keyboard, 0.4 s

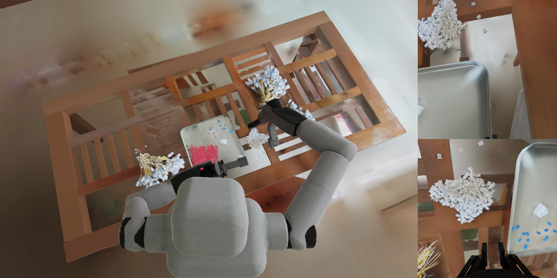R 217 1161 464, -22 97 10, -92 -18 -35, 15. L 80 1254 268, 31 91 27, 30 17 -94, 3. Camera 1274, -1 95 32, 100 1 0

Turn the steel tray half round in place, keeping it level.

R> a1 L> f3 x3
